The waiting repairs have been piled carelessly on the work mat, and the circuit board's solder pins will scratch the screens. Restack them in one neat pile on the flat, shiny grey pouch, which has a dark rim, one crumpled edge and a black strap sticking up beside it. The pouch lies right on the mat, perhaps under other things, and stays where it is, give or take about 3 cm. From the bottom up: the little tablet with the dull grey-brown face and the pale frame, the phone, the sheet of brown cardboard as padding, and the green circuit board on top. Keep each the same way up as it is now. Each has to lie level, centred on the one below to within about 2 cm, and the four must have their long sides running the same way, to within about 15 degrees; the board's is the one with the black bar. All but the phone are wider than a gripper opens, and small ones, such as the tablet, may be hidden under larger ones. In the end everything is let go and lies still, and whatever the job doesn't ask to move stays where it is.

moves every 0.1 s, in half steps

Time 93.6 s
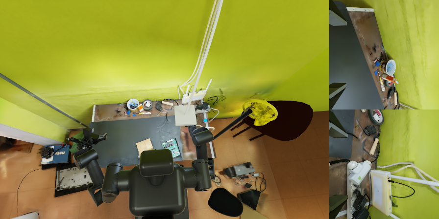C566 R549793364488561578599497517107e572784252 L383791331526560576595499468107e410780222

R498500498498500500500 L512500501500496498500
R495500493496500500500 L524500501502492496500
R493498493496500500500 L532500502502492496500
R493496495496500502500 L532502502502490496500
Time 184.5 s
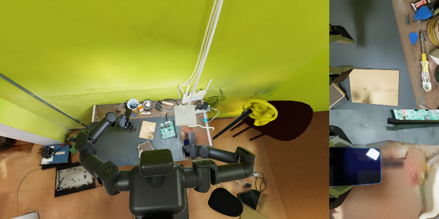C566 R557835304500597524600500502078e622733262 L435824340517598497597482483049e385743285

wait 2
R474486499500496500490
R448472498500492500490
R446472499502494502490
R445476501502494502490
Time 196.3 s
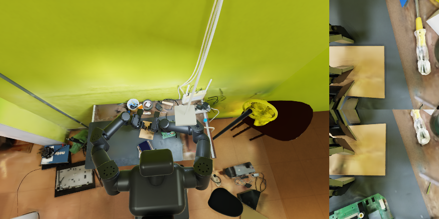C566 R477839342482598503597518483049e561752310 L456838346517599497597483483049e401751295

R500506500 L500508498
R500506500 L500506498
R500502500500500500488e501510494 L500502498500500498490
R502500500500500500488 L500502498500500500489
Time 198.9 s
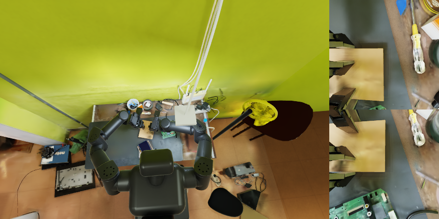C566 R479833342484599503597516483025e564751310 L454833347515599497597484483027e399749295

R492492503 L510496497
R492492503 L510496497
R494494503 L510496497
R494494501 L510496497
R492494501 L510496497
R492494501 L510496497
R492494501 L510496497
R492494501 L510496497
R492494501 L510496497
R488486497500496502500 L505490489500498496500
R483480490500494502500 L500482480500494496500
R479476487502492502500 L497482477500494498500
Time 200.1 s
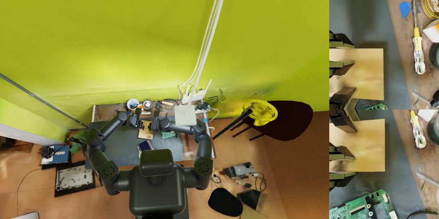C566 R478831341484599502598516485025e564751311 L453830345516599498598484486027e396749292

R480482483502490502500 L497488473498494498500
R480486483502490502500 L497492471498492498500
R480488481500488502500 L498494468498490498500
R480490479500488502500 L498494468500492496500
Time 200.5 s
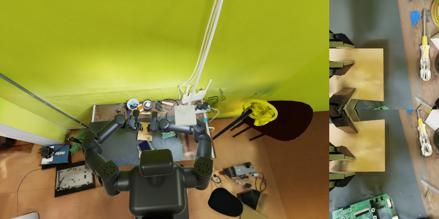C566 R476829337484599501598516491025e563750311 L451829340516599499599484493027e391749287

R480490479500488502500 L498494469500492496500
R481490477502488502500 L498494468498492498500
R480490479502490502500 L498494469498492498500
R483492478500488502500 L500494468500492496500
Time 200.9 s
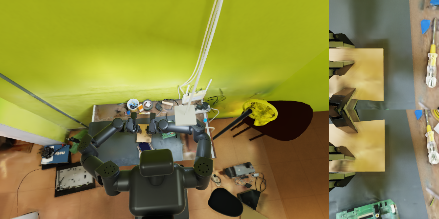C566 R474828334484599500599516498025e562750311 L448828335516599500599484499027e386749281

R485492478500488502500 L502496468500490496500
R485494476500488502500 L502496466498490498500
R485494476502488502500 L502496466498492498500
R485494476502486502500 L504496468500492498500
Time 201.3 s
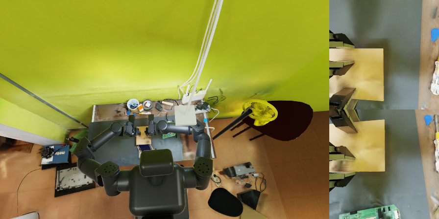C566 R472828330484599499599516505025e561749312 L447828329516599501598484507027e381748275

R485494476500486502500 L504496468500490498500
R485494476500488502500 L502496466498490498500
R486494482500492502500 L503498476498494496500
R488496480500490502500 L507498477500494496500
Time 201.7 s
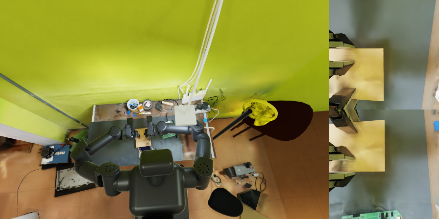C566 R471828326484599498598516511025e561749312 L446828324516599502598484513027e378747271

R491496479500488502500 L509498473500492498500
R491496475500488502500 L510498467500492498500
R489496474500488504500 L510498467500492498500
R489496472500486504500 L510498467500490498500
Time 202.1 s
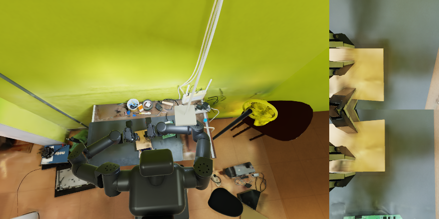C566 R471828322484599497597516519025e560749312 L446828318516599504597484521027e376747266

R491496473500486504500 L510498467500490498500e491504471
R491496473500488502500e498508496 L510498467500492496500
R490496481500492502500e499510494 L508496481
R492496481500492504500 L510498481500496498500
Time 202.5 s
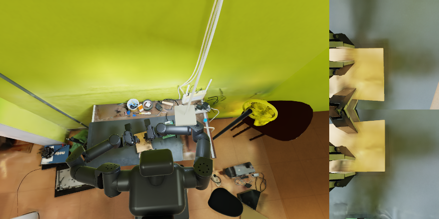C566 R471828319484599496595516525025e560750312 L446828313516599505595484526027e374746261

R497498477500490504500 L515498478500492498500
R497498471498488502500 L518500468500490498500
R495500471498488502500 L516500468500492498500
R495500471500488502500 L516500468500492498500
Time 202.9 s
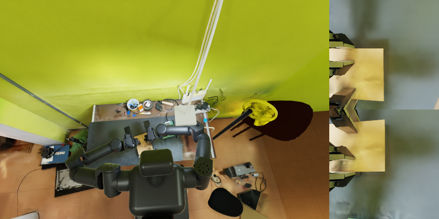C566 R472828316485599495594516531025e561750311 L448828308515599506593484533027e373746258

R495498471500488504500 L516500470500492498500
R497498471498488504500 L516500470500492496500
R495498477498492504500 L513498477500494496500
R496498479500492502500 L514500482500496498500
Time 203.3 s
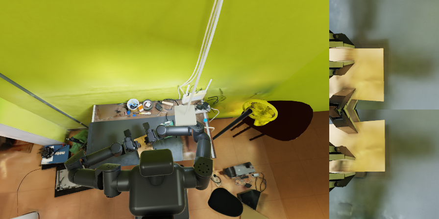C566 R472829312485599494591516537025e562750311 L449829303515599506591484539027e373746256

R498500480500492502500 L516500482500496498500
R498500480498492502500 L518500482500496498500
R498500482498492504500 L516500484500496498500
R498500482500494504500 L516500486500496496500
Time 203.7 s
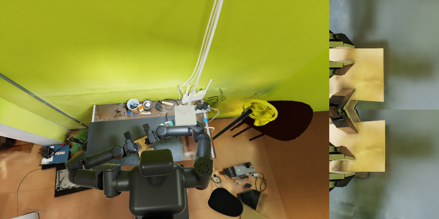C566 R473829310485599493590516541025e562750311 L451830299514599507589484542027e373747254

R498500484500494502500 L516500486500496496500
R498500484498494502500 L516500488
R498500484498494502500e503512492 L513498490502498498500
R495500487e503512492 L511498493
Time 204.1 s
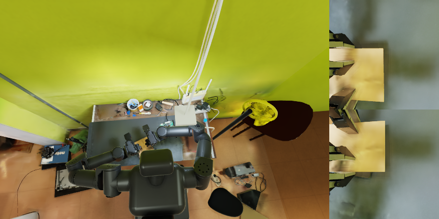C566 R474830308486599493588516544025e563751311 L452830297514599507588484545027e373748253

R495502487 L513500494500498498500
R497502488500496502500 L513500495
R497502488 L515500494502498496500
R498502486 L513500492
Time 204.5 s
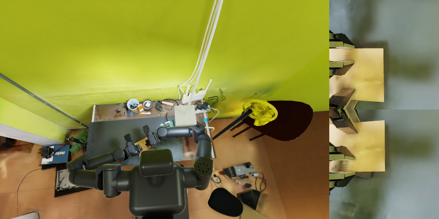C566 R475830307486599493588516545025e563751310 L452831296514599508587484546027e373749253

R498504484498496504500 L513502492
R498504486498494504500 L513502494500498498500
R497502488 L512500497
R495504489 L512500499
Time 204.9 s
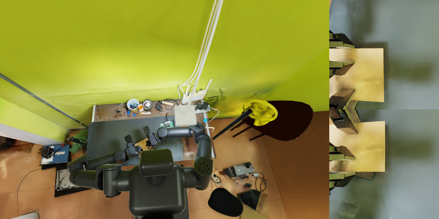C566 R475831306485599493587516547025e563752310 L453832294514599507586484548027e374750252

R495506491 L510502499
R495508489 L510504499
R495504491498498502511 L510502501502500496510
R495500491498498502511 L510498503502500496510
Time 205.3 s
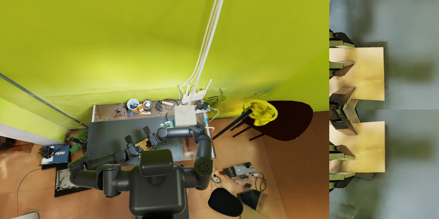C566 R475832305485599492586517547031e563752310 L454833294515599508586483548033e374751252

R495498493498498502520 L506498501502500498520
R500500498500500500515 L502498500500500500514
R502500500500500500510 L498500500500500500509
hold
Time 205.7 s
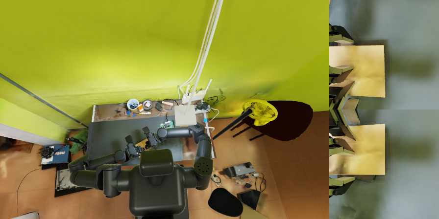C566 R474832305484598491586518548048e563752310 L455832294516598508586482548049e374751252

hold
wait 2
R506490503 L503492504
R509480507500502500500 L509484509
R509478509 L513482512
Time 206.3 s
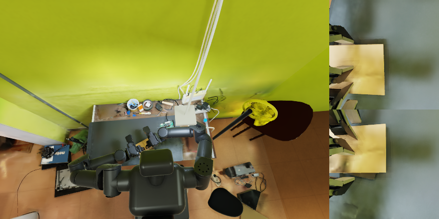C566 R476830305484598491586518547049e565751310 L456831295515598508586483547049e375751253

R512484514500504502500 L516486516502504498507
R518490516 L520490519502504498507
R522490519498504504500 L521494523500504498505
R520490519 L521494523
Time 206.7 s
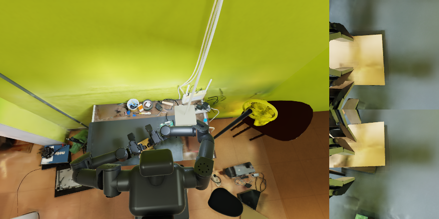C566 R479828308482598490587520545049e569749310 L460829298517598508587481545056e377753255

R522490521500504502500 L519492524502502498500
R522490519500506504500 L521492523502504498500
R513492512 L512496514
R515494512 L514498516500502498500
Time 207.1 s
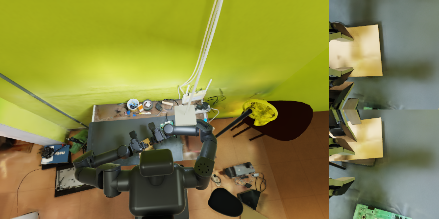C566 R483827311480598491588522542049e574748309 L463828302518598509588480543056e379756258

R516494514498502502500 L518500518500502498500
R522496519498504504500 L521498523502504498500
R522496521500504504500e523500491 L521496523
R524496521500506502500e523500491 L521496523500504498500
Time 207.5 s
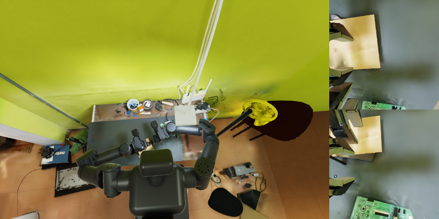C566 R487826315478597490588524541049e578747308 L467827306519598509589479540056e382758261

R522498519498506502500 L523498523
R522498517498504502500 L521498525502504498500
R520498519500504502500 L518498518
R520498519500504502500 L518498518500502498508
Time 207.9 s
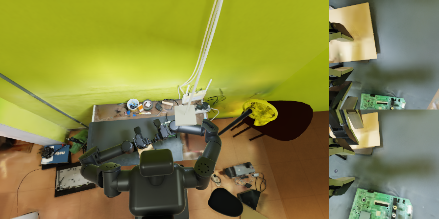C566 R491825317476597489589526538049e581746307 L471827310521597509590477538057e385760265

R522498521500504502500 L520500519500504498508e511500526
R523498523500504504500 L521500523502504498505e512498530
R523498523500506504500 L521500523502504498500
R523498523 L524498521
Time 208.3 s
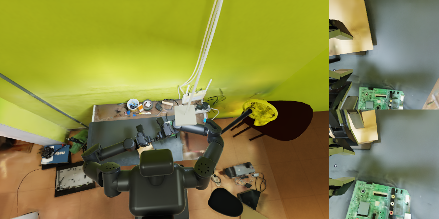C566 R496825321473596489589529535049e585744306 L476827314523597509590476535063e388761270

R524498521500504502500 L522500521500504498500
R524496521500504502500 L522500519
R522498519500504502500 L518500518500504498500
R518498520500504502500 L520500517
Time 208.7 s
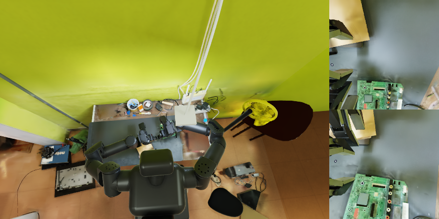C566 R500825324472595489589530533049e588743305 L480827318524597509591474533063e391762273

R522500521500506502500 L520500519500504498500
R523498523500506502500 L524500519
R524498521500504502500 L522500521500504498500
R521498523500504504500e513502490 L522500519e515494526
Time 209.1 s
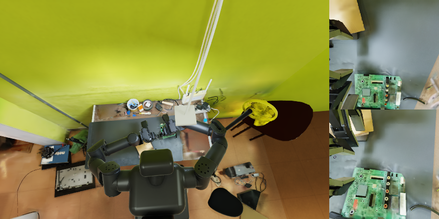C566 R504824327469595489590532530049e590742304 L484827321526596508591473530063e395763277

R523498523e513502490 L522502521500504498500e515494526
R524500519500506504500 L521500523
R520500517 L518500518500502498500
R522502515500504502500 L520500517500504498508
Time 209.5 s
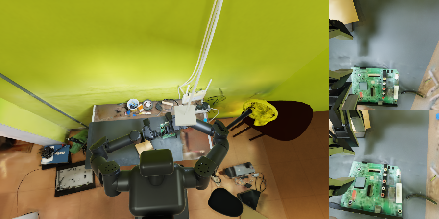C566 R508824331467594490590535528049e593742302 L488827325527596508592472528064e398763281

R520500517498504502500 L522502519500504498508
R524500521500506502500 L524500521502504498505
R521498523500506502500 L522500521500504498500
R524500521500504502500 L522500521500504498500
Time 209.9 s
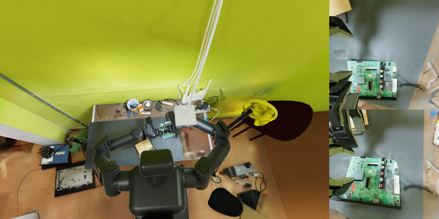C566 R512824334465593490590536525049e595741302 L492827329529595508592470525070e402763285

R524498521500504504500 L522502521500504498500
R524498521 L522502519
R522498521500504502500 L518500516500502498500
R518498518500504502500 L518500514500504498500
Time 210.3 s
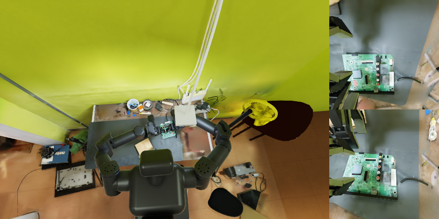C566 R516824337463592490589539523049e596740301 L496827333530595508592469523070e406763288

R518500516500504502500 L516502514
R516500516 L516500514500502498500
R516500516500504502500 L515500512
R512498514 L513502512500502498500
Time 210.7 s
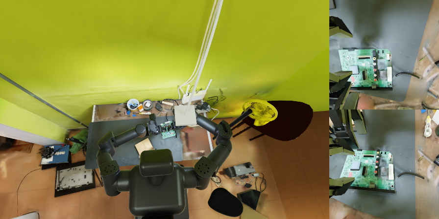C566 R519824340461592490589540521049e597739301 L499827336531595507592468522070e409763290

R513498512 L511502509
R511498511500502500500 L509502509
R511498511 L509500507500502500500
R509500509502504502500 L509500505
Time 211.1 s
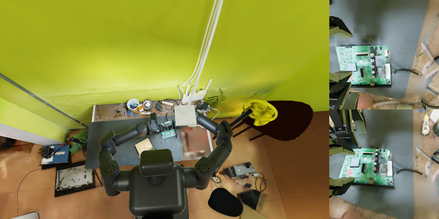C566 R521824341461591491589540520049e597738301 L501827338532595507592467521070e411763291

R509500509 L509500507500502498500
R509500507 L509500505
R507500507 L507500507
R509500509 L509500505500502500500
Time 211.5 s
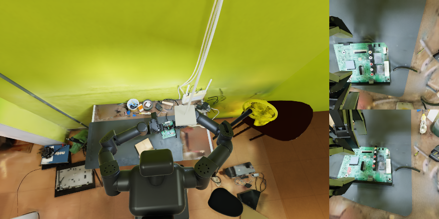C566 R523824342460591492589541519049e598738300 L503827339533594507592467520070e412762292

R507498509500502502500 L509502505
R507498509 L507502505
R509500509 L507502507500502498500
R509500509500502500500 L509500507
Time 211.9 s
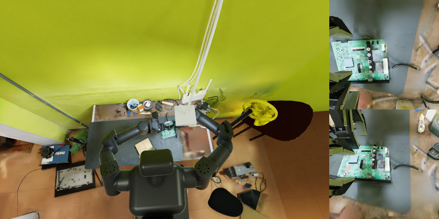C566 R524824343459591492589542518049e598738300 L504827340533594507592466519070e414762293

R509498509 L507500507
R505498507 L506500503
R503498506
R502498504
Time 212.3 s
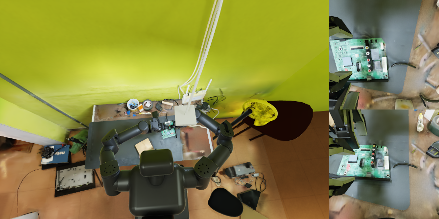C566 R525824344459591492589542518049e598738300 L505827341533594507592466518070e415762294

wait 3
R502512502 L500512498
R500524502 L500524498
R500532498498502500500 L498532498500502500500
R500530496 L498528498
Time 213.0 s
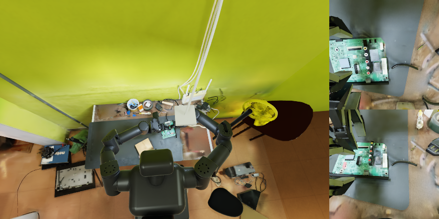C566 R525828345459591492589542517049e597739301 L505831341534594507592465518070e415763294

R500528498 L498526498
R498526498 L500526498
R500522498 L498520498
R500518496 L498516498
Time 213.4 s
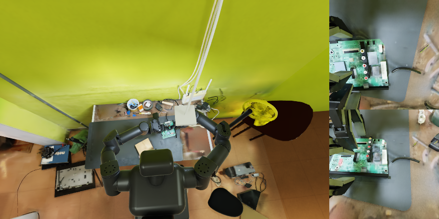C566 R525832345459591492589542517049e595741301 L505835341534594507592465518070e416763293

R500516498 L500514498
R498516498 L500514498
R498512498 L498512498
R498508496500500500488 L498506498498500502489
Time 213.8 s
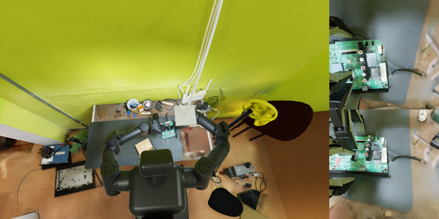C566 R525834345459591492589542517047e595742301 L505837341534594507592466518069e417764293

R500506498500500500488 L500502498498500502489
R500506498500500502484 L500498500500500500485
R500506498500500500490 L498498500500500500491
R498506496500502500487 L500500500500500500488
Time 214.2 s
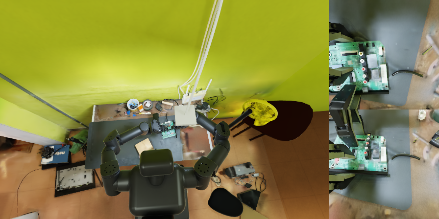C566 R526834345459591493589542517030e595742301 L505838341533594506592466518054e417764293

R495504493500500502491 L502500500500500500491
R493502491498500502494 L502498500500500500493
R489498491 L504498498
R487494490 L504494498
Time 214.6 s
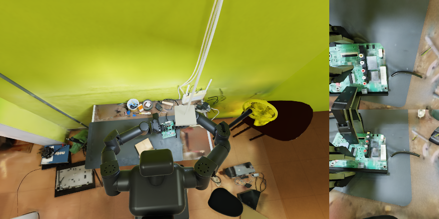C566 R527835346460591493590541516025e595742301 L504838341532594506593467518048e417764293

R489492493 L506492499
R489484493 L506482499
R491476495 L508474499
R490468499 L510466503
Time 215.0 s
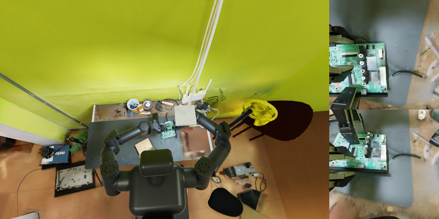C566 R526832345460591492590541516025e596741300 L504835340532595505593468518047e416763293

R490466499 L510462503
R490470499 L508466503
R490482499 L510478503
R490492497 L510488503e503506494
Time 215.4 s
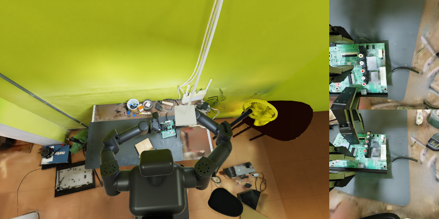C566 R526829345459591493590541516025e597739300 L503832341532595506593468518047e415763294

R490494497 L510492501e503508494
R490494497 L510494499
R490494497 L510492499
R490494497 L510492499
R490496497 L508492499
R490496497 L508494499
R490496497 L508494501
R490496497 L508494501
R490496497 L508494501
R490496497 L508494501
R490496497 L508494501
R483488492500496502500 L501486494
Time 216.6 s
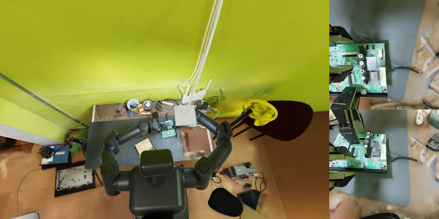C566 R526828345460591493590541516025e597739300 L503831340532595506593468518047e415763293

R475482487 L493480489500498496500
R470478484500496504500 L488476486
R470478484500496504500 L488476484500496496500
R469476486500494502500 L490476487
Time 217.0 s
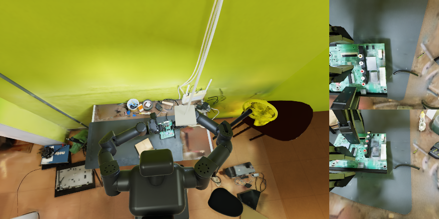C566 R523825343460591492589541518025e597739300 L500828338532594507592467520047e410763290

R477484491 L497482492
R475486489 L493484489500498498500
R472486482500496504500 L490484485
R468484480500494504500 L486482482500496498500
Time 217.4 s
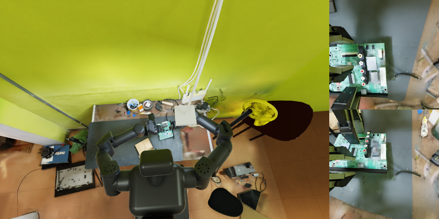C566 R519823341460591491589541520025e597739301 L497826335532594507592467522047e406763288

R468482482500494502500 L486482482
R468482482 L486482482502496498500
R466484482500496504500 L486482484
R468484482498494504500 L486482482500496496500
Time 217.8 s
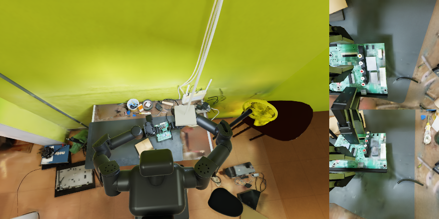C566 R515820338460591490588541522025e597738301 L493823332532594508591467524047e402763285

R472486484 L489484489
R472486482 L490486487
R470488480500494502500 L488484484500498498500
R468488478500494502500 L486484482500496498500
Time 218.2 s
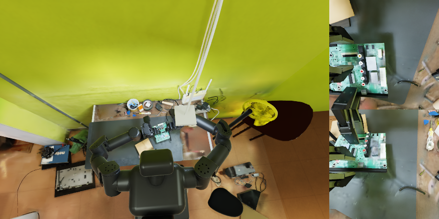C566 R511818336460591489588541525025e595739302 L489821329532594509591467526047e397762282

R468488478500494502500 L486484482502496498500
R467486476500494504500 L484484482502496498500
R467486476498494504500 L484484480
R468486478498494502500 L484484482500496498500
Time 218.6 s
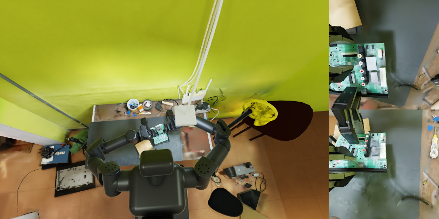C566 R507816332461591488587541527025e594739303 L485819325531594510590467529047e393761278

R474490483 L490488487
R474490481500496502500e492512499 L490488487500496498500
R470490478500496504500e492514499 L488488482
R467490474498494504500 L484488480502496498500e475482487
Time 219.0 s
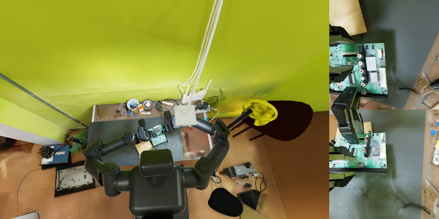C566 R503815330461591487586541529025e593740303 L481818321531594510589467532047e389759275

R469490476498494502500 L486486480e475482487
R469488476500494502500 L486486480502498498500
R471488476 L486486482500496498500
R469488474498494504500 L486486482
